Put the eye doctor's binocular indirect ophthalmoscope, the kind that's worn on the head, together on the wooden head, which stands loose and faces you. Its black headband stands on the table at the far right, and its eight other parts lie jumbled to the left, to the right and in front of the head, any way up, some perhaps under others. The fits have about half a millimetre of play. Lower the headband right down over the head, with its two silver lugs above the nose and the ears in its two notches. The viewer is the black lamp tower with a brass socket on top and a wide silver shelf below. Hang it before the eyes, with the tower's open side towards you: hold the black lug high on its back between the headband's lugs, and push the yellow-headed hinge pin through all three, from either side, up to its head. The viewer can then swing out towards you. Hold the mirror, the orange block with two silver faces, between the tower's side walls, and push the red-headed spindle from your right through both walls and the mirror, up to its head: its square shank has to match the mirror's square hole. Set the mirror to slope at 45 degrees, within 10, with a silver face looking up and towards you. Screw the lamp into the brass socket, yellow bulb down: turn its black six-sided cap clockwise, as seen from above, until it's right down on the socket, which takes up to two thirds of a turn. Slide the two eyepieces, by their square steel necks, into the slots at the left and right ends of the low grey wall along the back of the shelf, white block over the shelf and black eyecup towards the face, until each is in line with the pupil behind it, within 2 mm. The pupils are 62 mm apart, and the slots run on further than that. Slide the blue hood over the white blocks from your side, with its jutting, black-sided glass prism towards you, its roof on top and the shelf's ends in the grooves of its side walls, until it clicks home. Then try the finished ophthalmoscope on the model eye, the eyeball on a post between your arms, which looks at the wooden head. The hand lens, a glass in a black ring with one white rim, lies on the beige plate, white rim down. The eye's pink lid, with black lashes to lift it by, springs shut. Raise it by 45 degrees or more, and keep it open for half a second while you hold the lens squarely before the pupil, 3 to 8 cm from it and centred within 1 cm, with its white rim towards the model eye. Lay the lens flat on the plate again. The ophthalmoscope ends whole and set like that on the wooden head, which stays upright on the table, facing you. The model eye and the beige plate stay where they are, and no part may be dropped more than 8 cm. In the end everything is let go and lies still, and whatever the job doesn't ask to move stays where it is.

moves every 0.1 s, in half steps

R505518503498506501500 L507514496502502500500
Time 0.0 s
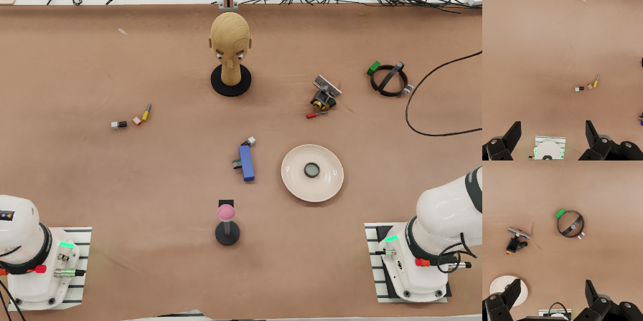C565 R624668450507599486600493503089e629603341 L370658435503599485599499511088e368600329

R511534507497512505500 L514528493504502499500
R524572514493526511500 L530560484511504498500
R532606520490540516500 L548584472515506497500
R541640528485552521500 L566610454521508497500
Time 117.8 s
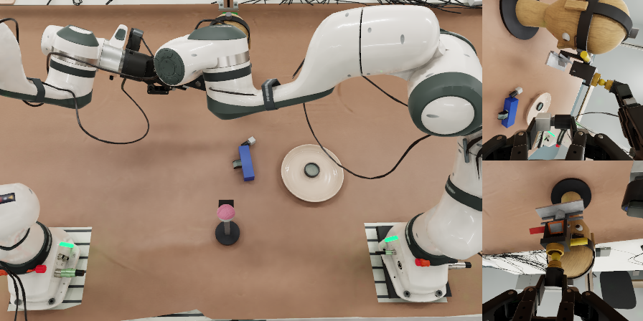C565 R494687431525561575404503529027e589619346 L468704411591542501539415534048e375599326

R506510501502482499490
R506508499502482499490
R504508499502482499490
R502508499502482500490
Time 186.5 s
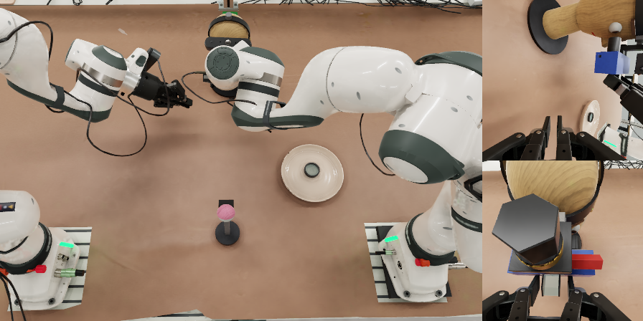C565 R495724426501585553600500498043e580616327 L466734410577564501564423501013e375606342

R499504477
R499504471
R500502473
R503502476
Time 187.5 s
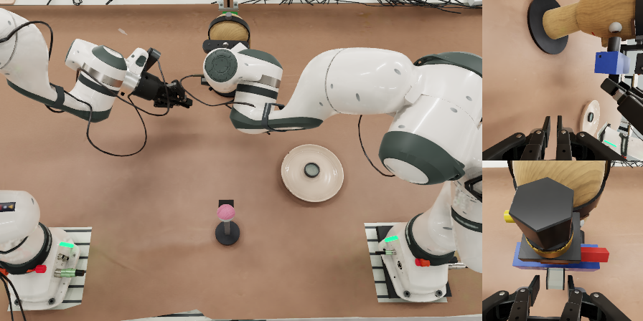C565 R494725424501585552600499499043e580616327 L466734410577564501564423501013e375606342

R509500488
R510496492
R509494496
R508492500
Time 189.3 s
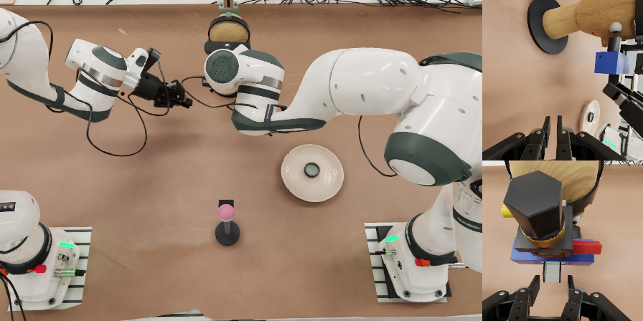C565 R495724422502586551600499498043e581615326 L466734410577564501564423501013e375606342

R474446469
R467450474
R463458483
R467474492
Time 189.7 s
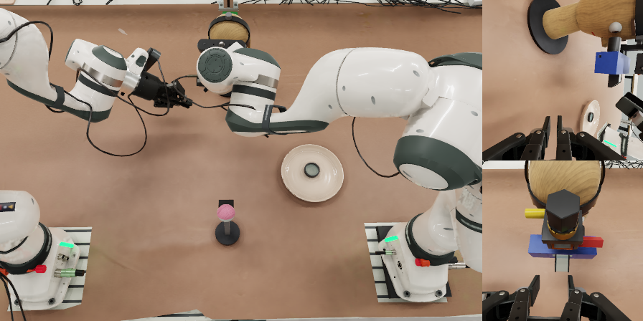C565 R492717417501586552600499499043e583613324 L466734410577564501564423501013e375606342

R472486498
R480496499
R483500502
R485502503
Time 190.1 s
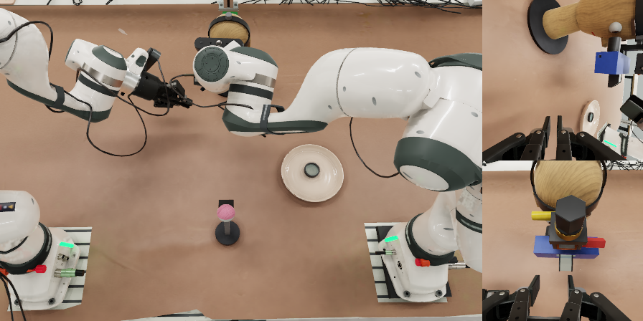C565 R490715417501585552600499498043e583613324 L466734410577564501564423501013e375606342

R485502503
R485502503
R485502503
R487504503
R490506506
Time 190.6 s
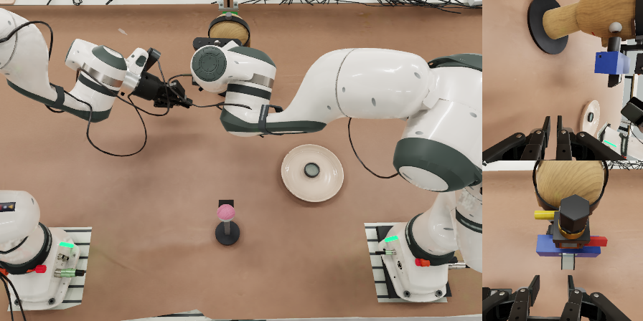C565 R489715416502586552600499498043e582613324 L466734410577564501564423501013e375606342

R494506509
R498506508
R499502506
hold
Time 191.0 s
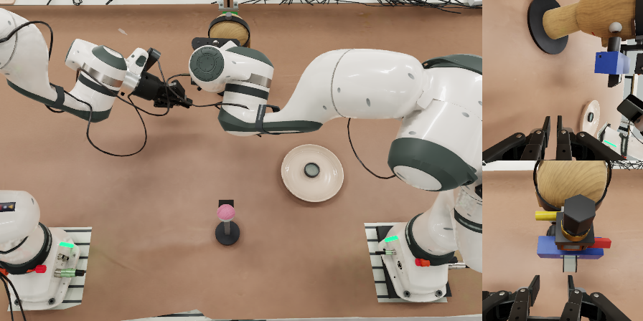C565 R488716417502586552600499498043e581615324 L466734410577564501564423501013e375606342

hold
R501496496
R501498496
R503498497
R503498497
R502498499
R502498499
R502498499
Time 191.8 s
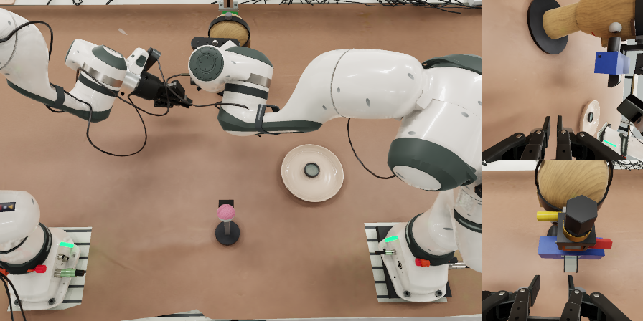C565 R488716417502586552600499498043e581615324 L466734410577564501564423501013e375606342

R515504489491502502500 L502500482497502495500
R526510477485502503500 L506498464494502490500
R553524457469502503500 L508496428484506480500
R578534438454502502500 L509494399478506470500
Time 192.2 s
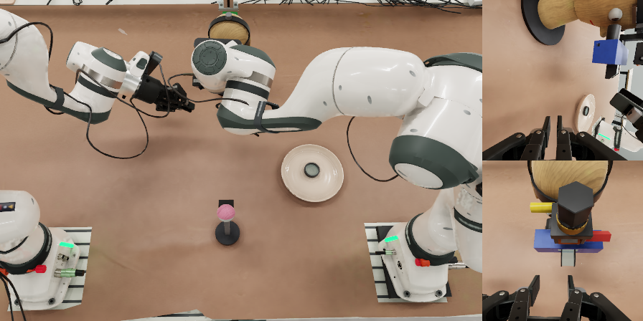C565 R490719415502590543600500497043e583614325 L468733404580560495560420504013e375606342

R608544414442504503500 L509492364472508461500
R628548400437504504500 L509488346470508454500
R641552389446506504531 L512486332468508452511
R646554384454506504531 L515486329467508449511
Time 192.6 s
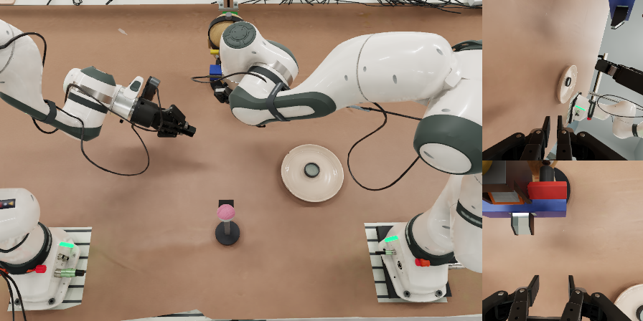C565 R506727403502599515600499495052e591609328 L470731381590539480542411517019e373607343

R645558378468506505529 L519486330465508447510
R644558375479506503516 L524486333464508444500
R642558377495506505500 L529488347466504445500
R642558377507508506500 L533488360466502445500e462602627
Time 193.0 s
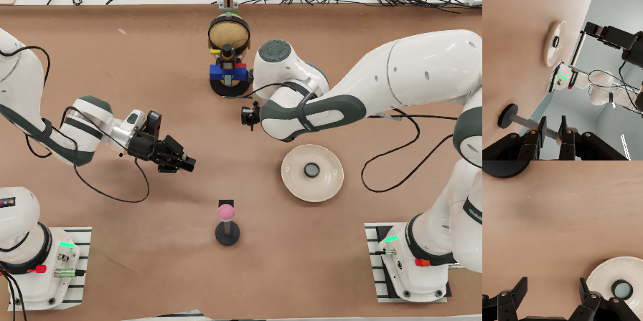C565 R526737387502600503600498492075e603603326 L472729353593512466524408532024e370611350

R643556379524508503500 L530490388471498450500e468606620
R643554379537508500500 L527494410475496457500
R633550379547506501500 L521500435483496467500
R622546382551506504500 L518502449489498475500
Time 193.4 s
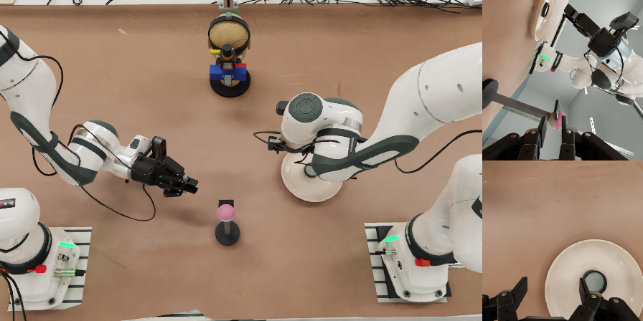C565 R546747374507597522599496489075e613599323 L475727338593489465507411545024e367623363

R602536398548504505500 L514500466494498482500
R589530416548504505500 L513500480499498487500
R573522435540504505500 L512502491502496490500
R560514452532502503500 L511502496504496493500
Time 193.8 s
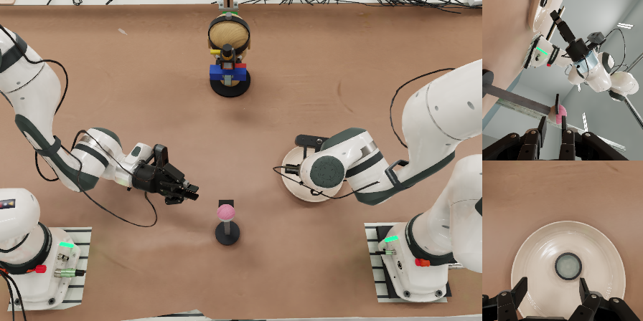C565 R558753362508591542599497486075e617598320 L475727334592484465504413549024e366628367

R539504472524500503500 L511502498506496493500
R526496484518500504500 L510504500506496493500
R514492491511500505500 L508504500506496493500
R510492492507498506500 L508504500506496493500
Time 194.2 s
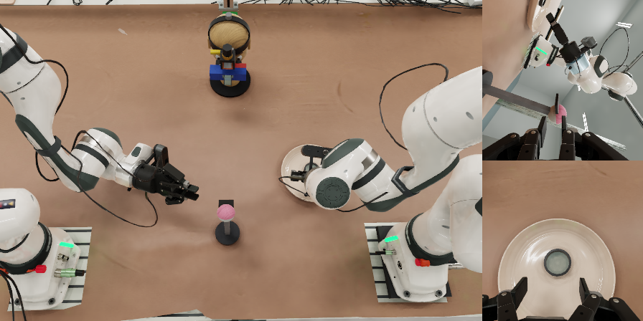C565 R561754360510587548599497485075e616598319 L476727334592484465503412548024e366628367

R508492492505498505500 L508504500503496495500
R508492492505498505500 L508504502
R508492492505498505500 L505502503
R506492491505498505500 L503502503
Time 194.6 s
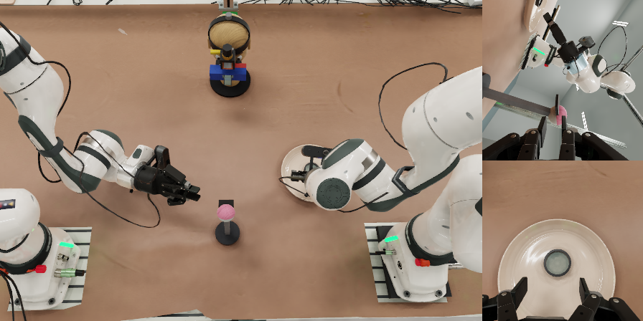C565 R561754360509587548599498485075e616598319 L477727334592482466500412547024e366630369

R506492491505498505500
R506492493
R503494497
R500496500
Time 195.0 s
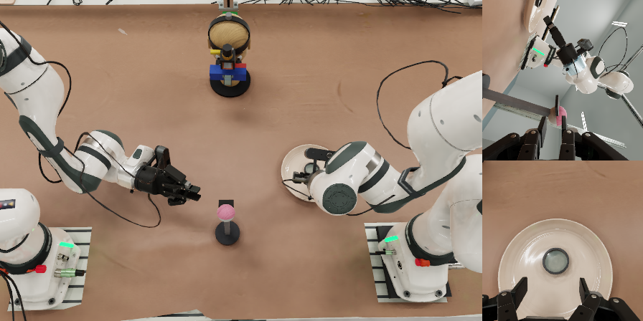C565 R562753359507586550599500486075e618598318 L477727334592482466500412547024e366631369

hold
hold
hold
hold
hold
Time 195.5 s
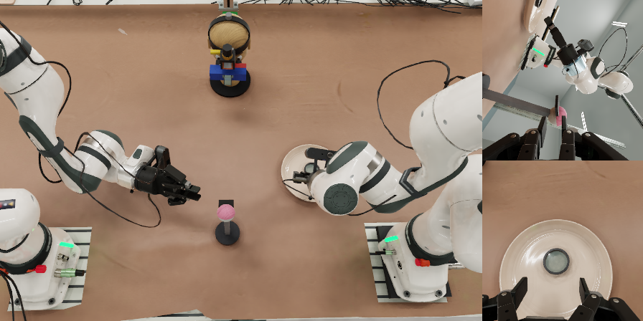C565 R562753359507586550599501486075e619597318 L477727334592482466499412547024e366631369

hold
hold
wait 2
R501512513
R504520526
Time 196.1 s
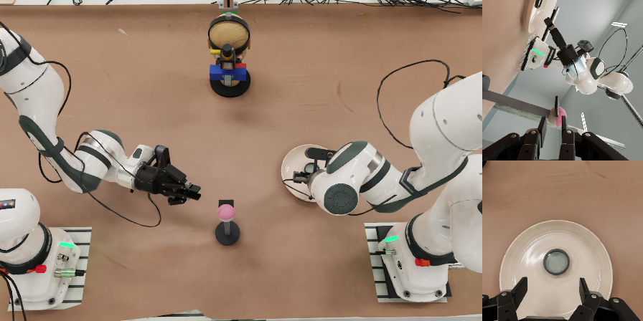C565 R562753359506586551599501486075e619598318 L477727335593482467499412547024e366631369

R505532538496502499500
R506542545494502499500 L499498496
R501548539492502498500 L499498496
R499550533492502498500
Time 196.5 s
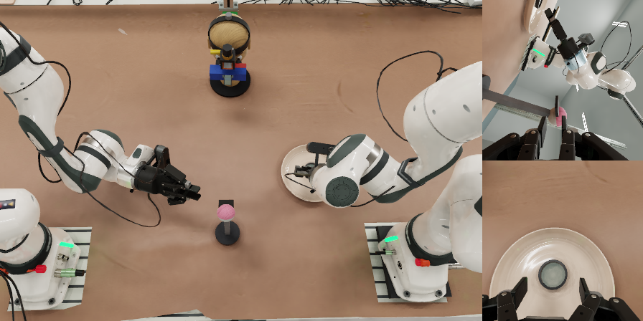C565 R564756365507586551599500486075e615598321 L477727335593482466500411547024e366630369

R497548524494502501500
R494546517
R495540513494502501500
R496536509494502501500
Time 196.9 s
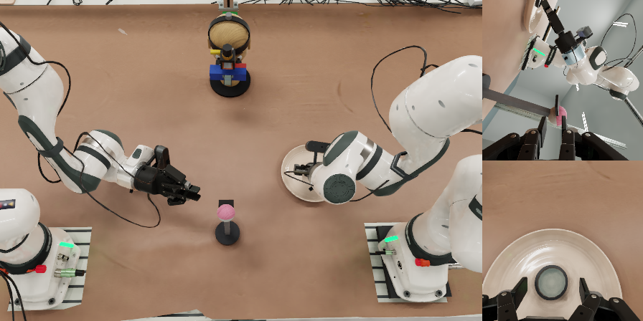C565 R564760368507586551599500486075e609600323 L477727334592482466500411547024e366630368

R494526507494502501500
R495520503
R494516501
R494514499
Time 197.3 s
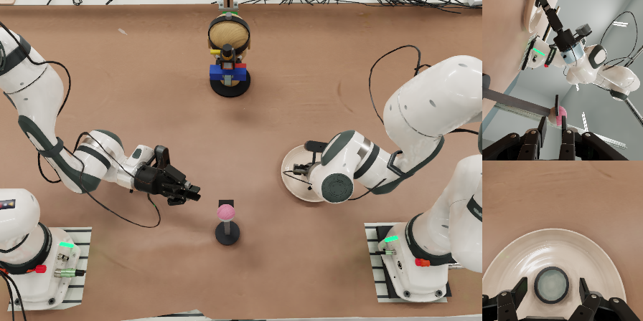C565 R564762369507586551599500486075e607601324 L477727334592482466500411547024e366630368

R496514499
R496514499
R498512500
R498510500
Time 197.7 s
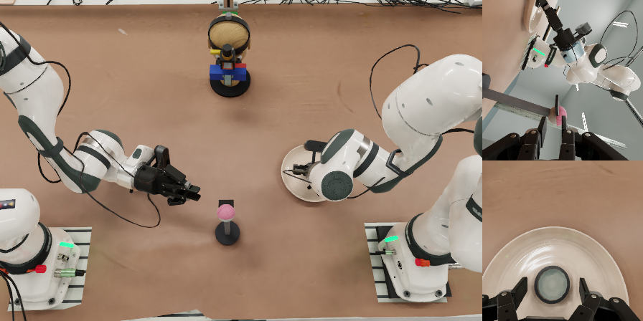C565 R564763369507587549599500485075e606602325 L477727334592482466500412547024e366630368

R498506500
hold
hold
R499496498
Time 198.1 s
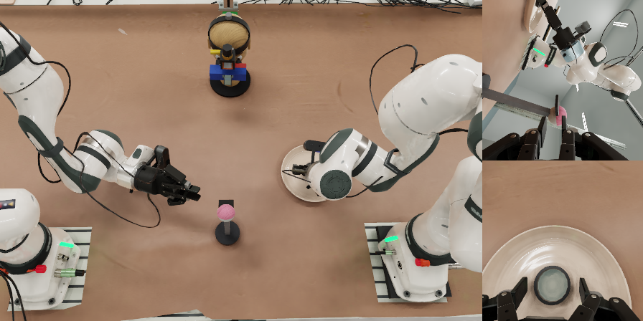C565 R564764369507587548599500485075e604602326 L477727334592482466500412547024e366630368

R499496498
R499496498
R499496498
R499496498
R500496500
hold
R502496500
R502496500
R502496500500500500460
R502496500500500500460
R502496500500500500460
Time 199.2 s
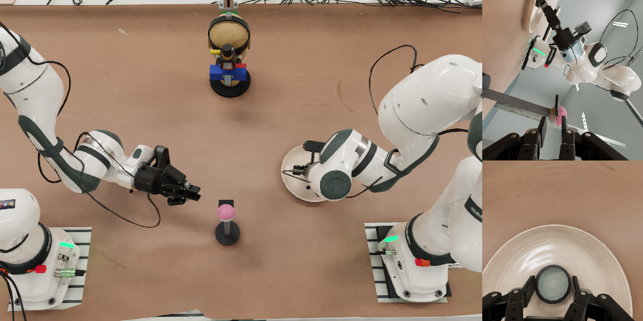C565 R563764369507587548599500485056e604602326 L477727334592482466500412547024e366630368

R502496500500500500460
R502496500500500500460
R502496500500500500460
R500496500500500500460
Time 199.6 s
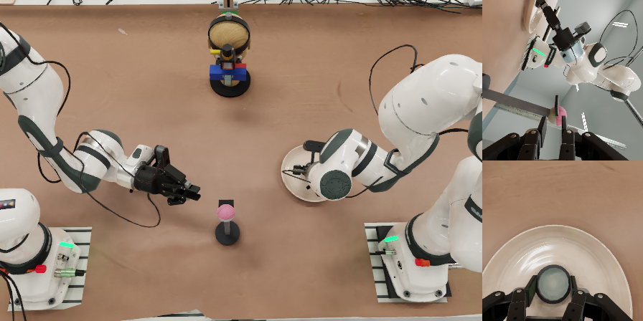C565 R563764369507587548599500485050e604602326 L477727334593482466500412547024e366630368

hold
hold
hold
R504500499
R504484499 L516498493
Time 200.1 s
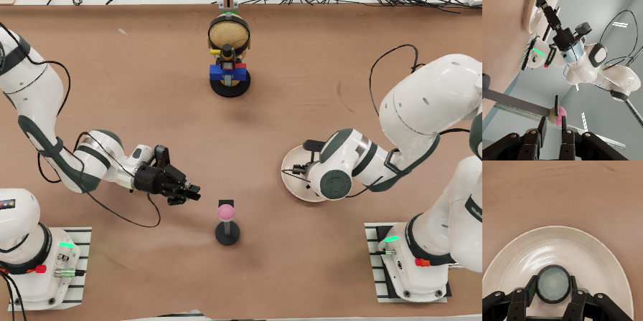C565 R563763369507587548599501485050e606602325 L477727334593482466500412547024e366630368

R504468499 L532494487
R502438499498498500490 L545490484500498500500
R501414496494498499490 L550490479498496500500
R486406491481492502490 L542496479
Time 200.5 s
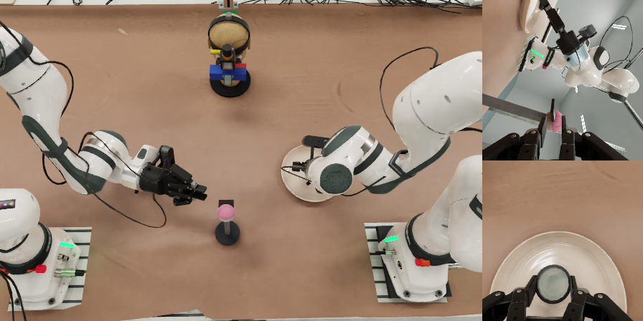C565 R562758369507588547599500487050e611600323 L481725334593482468500412548024e367629368

R471406483468486507490 L532502479
R450420476450476513490 L521506482
R433438470438470519490 L513508489
R417450466431464523490 L510508492
